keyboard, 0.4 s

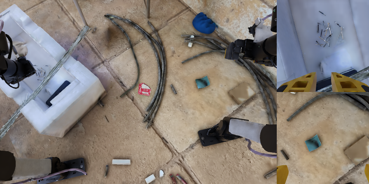R 367 556 328, -5 95 30, 98 9 -15, 94. L -447 579 292, -23 91 34, 83 0 56, 17. Camera 796, -3 94 34, 100 3 0

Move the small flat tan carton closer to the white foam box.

R> d25 f43 s15 k4 e10 j2 L> a1 f30 w32 q8 x1
